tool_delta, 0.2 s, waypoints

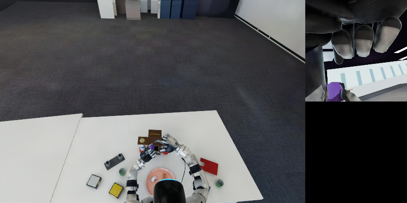R 52 857 454, -81 59 4, 50 72 -48, 43, tips -15 -69 126, -15 -125 125, -1 -82 78, 13 -84 73, 29 -89 66. L 20 881 454, 19 -98 10, 54 19 82, 23, tips 21 73 133, 19 108 131, 20 80 82, 32 83 74, 44 86 63. Camera 1125, 2 73 68, 100 -3 0

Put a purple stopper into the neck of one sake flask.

R499499517501499496498t500500500i500500500 L500500500500500500477t500500500i500500500
